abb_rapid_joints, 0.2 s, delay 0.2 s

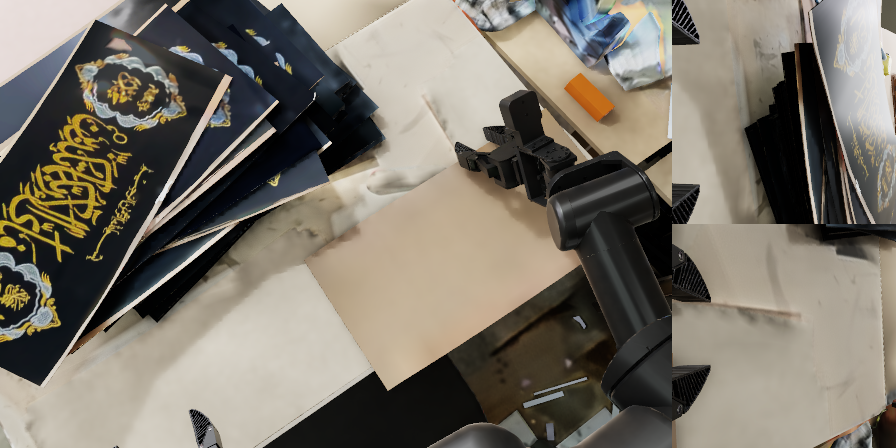R joints 17 -17 -23 -108 -12 51 16, 387 -455 25, 65 -6 -76, -9 -100 0, 52. L joints 57 12 5 -144 8 27 -1, 276 233 138, 82 -11 -57, -14 -99 -2, 105. Camera 185 -15 1021, 21 -14 -97, -56 -83 0
T_ROB_R: MoveAbsJ [16.9,-17.4,-22.5,-108.1,-11.9,51.1,15.6], vmax, fine, tool0;
T_ROB_R: g_MoveTo 51.6;
T_ROB_L: MoveAbsJ [56.9,12.2,4.9,-144.3,8.3,26.8,-0.7], vmax, fine, tool0;
T_ROB_L: g_MoveTo 105.2;

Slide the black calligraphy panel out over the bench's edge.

T_ROB_R: MoveAbsJ [18.4,-18.0,-23.9,-111.7,-15.2,54.1,13.9], vmax, fine, tool0;
T_ROB_R: g_MoveTo 50.1;
